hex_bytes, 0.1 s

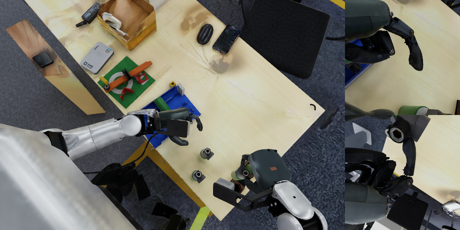R 208 696 45, -7 100 -2, -24 0 97, 19, tips 23 112 126, 3 136 137, -23 94 76, -48 99 82, -69 120 74. L 66 756 168, 64 46 -62, -69 0 -72, 54, tips 19 -60 77, 11 -153 142, -18 -102 65, -33 -120 76, -54 -128 64. Camera 901, 0 95 30, 100 0 0

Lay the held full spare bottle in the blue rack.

84993E7A97D27BF84EFFF80080080080080080080080080080080080080080080081B7EB6CA7DD7FB81C7C1800800800800800800800800800800800800800800800
